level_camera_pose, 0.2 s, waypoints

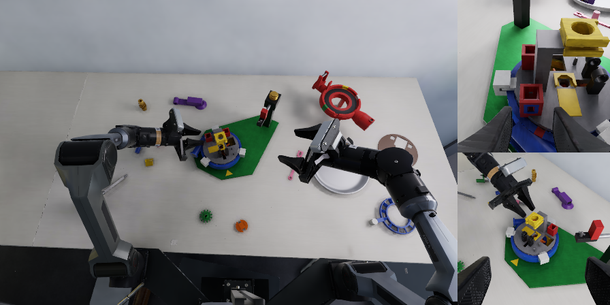R 154 593 293, -74 50 46, 53 1 85, 79. L -104 795 424, 84 50 24, 28 -1 -96, 33. Camera 871, 0 91 42, 100 0 0
R538648323426550546553501585079 L474699356584550524528499404033

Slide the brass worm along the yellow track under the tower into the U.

R539648323426550546553501585079 L474698356584550524528499404033
